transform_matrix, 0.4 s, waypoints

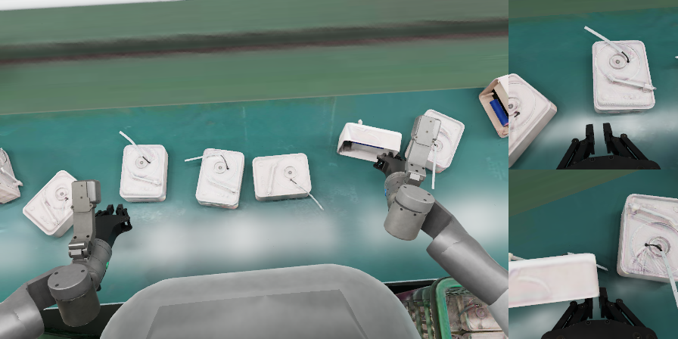R 415 -313 53, 64 -24 -73, -35 -94 0, 8. L 326 294 72, 70 0 -71, 1 -100 1, 13. Camera 116 15 921, 31 -2 -95, -6 -100 0
right matrix: 0.683 -0.349 0.642 0.415 -0.252 -0.937 -0.240 -0.313 0.685 0.002 -0.728 0.053; gripper: 0.008
left matrix: 0.709 0.010 0.705 0.326 0.011 -1.000 0.004 0.294 0.705 0.005 -0.709 0.072; gripper: 0.013

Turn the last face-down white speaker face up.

right matrix: 0.696 -0.351 0.626 0.420 -0.262 -0.936 -0.233 -0.315 0.668 -0.002 -0.744 0.058
left matrix: 0.709 0.011 0.705 0.326 0.011 -1.000 0.004 0.294 0.705 0.005 -0.709 0.072; gripper: 0.014
